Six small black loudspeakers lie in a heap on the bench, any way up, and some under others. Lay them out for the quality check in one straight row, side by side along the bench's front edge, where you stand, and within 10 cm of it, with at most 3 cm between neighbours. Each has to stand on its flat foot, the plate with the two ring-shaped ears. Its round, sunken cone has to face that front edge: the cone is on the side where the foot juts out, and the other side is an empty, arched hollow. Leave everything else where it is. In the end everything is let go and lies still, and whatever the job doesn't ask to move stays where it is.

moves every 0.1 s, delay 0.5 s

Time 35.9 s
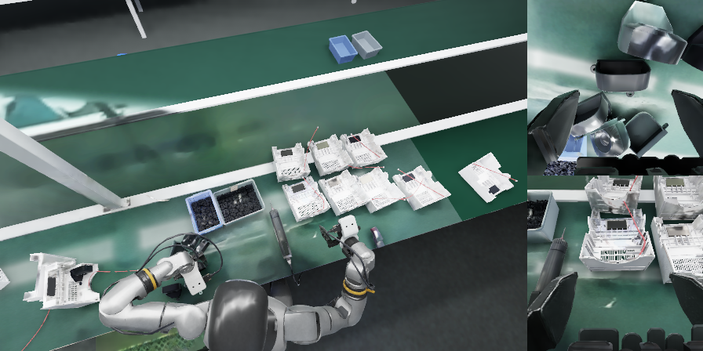C565 R560718308471561573594504534082e563709239 L439743273499600499413498451080e410675246

L499527500
L498526500501499499500
L498522500
L498519500
L499511500
L499505499
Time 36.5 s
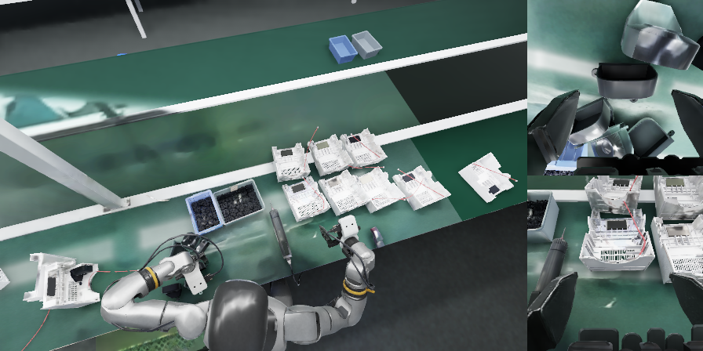C565 R560718308471561573594504534082e563709239 L439749273500600499413500451080e410676248

L499502498
L499502498
L500501498500501500460
L500501498500501500460
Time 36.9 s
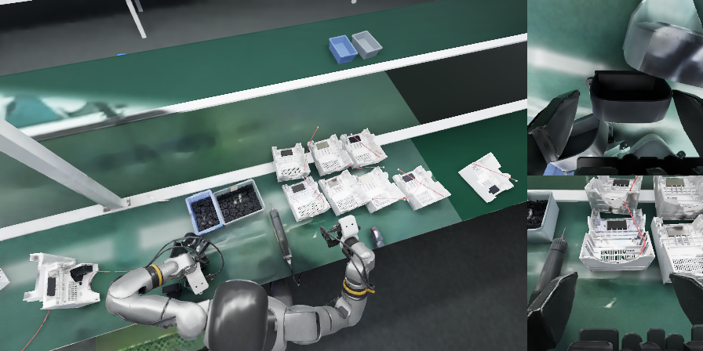C565 R560718308471561573594504534082e563709239 L439755274501600500413501450080e411678252

L500501497499501500460
L500500498499500500460
L500500498499500500460
L500500498499500500460
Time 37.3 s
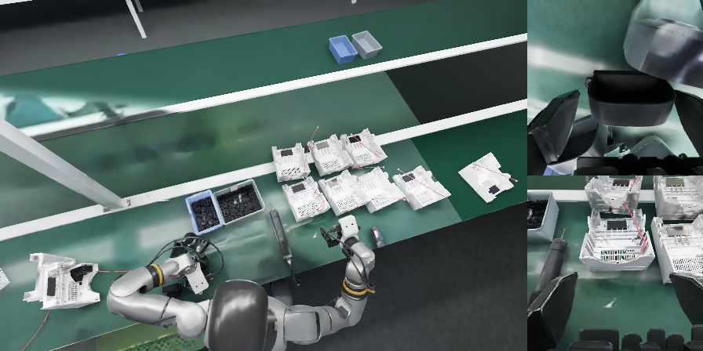C565 R560718308471561573594504534082e563709239 L439755274501600501413501450073e411678252

L500493499
L500487499
L501477501
L503472503
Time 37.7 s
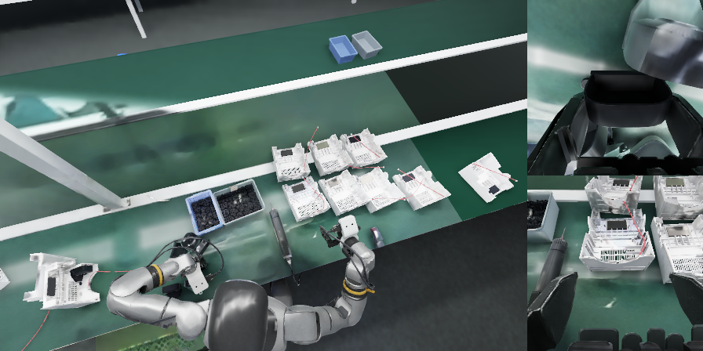C565 R560718308471561573594504534082e563709239 L439755274501600501413501451058e411678252

L503468502
L504465502
L503476502
L503488502
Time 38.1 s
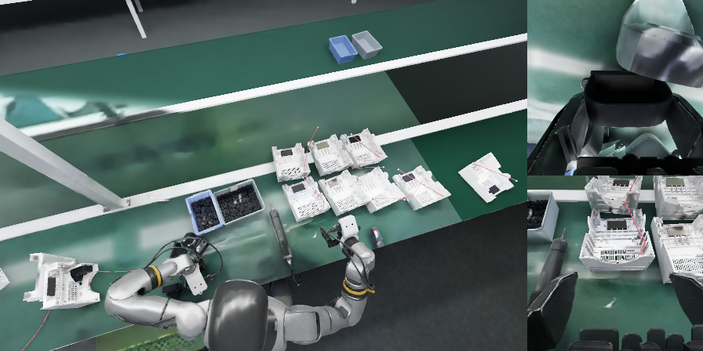C565 R560718308471561573594504534082e563709239 L438752273500600500413500451058e410677249

L502497502
L501497503
L501498503
L501498503
